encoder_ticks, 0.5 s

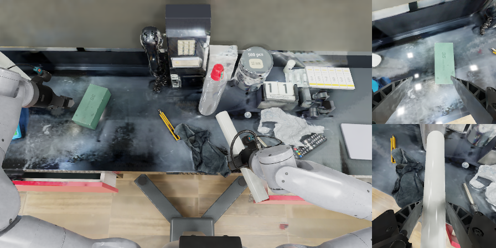R joints 6 -18 0 -142 156 39 -72, 317 -135 90, 38 15 -91, 37 -93 0, 43. L joints -61 -48 97 -72 -103 38 -43, 475 466 145, 33 -9 -94, -29 -96 -1, 82. Camera 114 43 899, 35 0 -94, 1 -100 0
2116,1847,2045,429,3824,2488,1229,43,1354,1506,3153,1227,877,2477,1554,82

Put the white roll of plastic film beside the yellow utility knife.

2138,1637,2024,492,3836,2425,1224,29,1354,1506,3153,1227,877,2477,1554,83
